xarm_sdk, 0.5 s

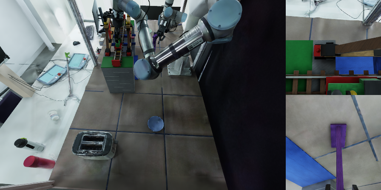R 278 -136 238, 30 57 -76, -88 47 0, 37. L 628 207 466, 21 1 -98, 7 -100 0, 25. Camera 384 1118 1019, 2 -57 -82, -100 -5 1
right.set_servo_cartesian([278.5, -135.6, 237.9, 179.9, 40.1, -118.2])
right.set_gripper_position(358)
left.set_servo_cartesian([627.8, 207.3, 466.5, 179.9, -12.1, 4.1])
left.set_gripper_position(238)

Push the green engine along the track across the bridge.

right.set_servo_cartesian([278.5, -135.6, 237.9, 179.9, 40.0, -118.2])
right.set_gripper_position(359)
left.set_servo_cartesian([630.3, 168.0, 467.0, 180.1, -10.3, 4.1])
left.set_gripper_position(243)
